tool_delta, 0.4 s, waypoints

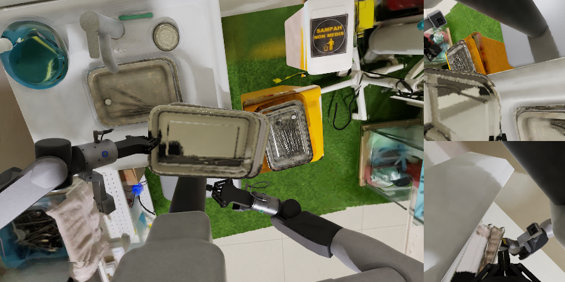R -15 658 -380, -95 0 31, -22 -70 -67, 0. L -161 641 -221, 54 83 -8, -83 55 8, 10. Camera 747, -1 94 -33, 100 1 0

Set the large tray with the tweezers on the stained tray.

R500500500 L500492484507498501490
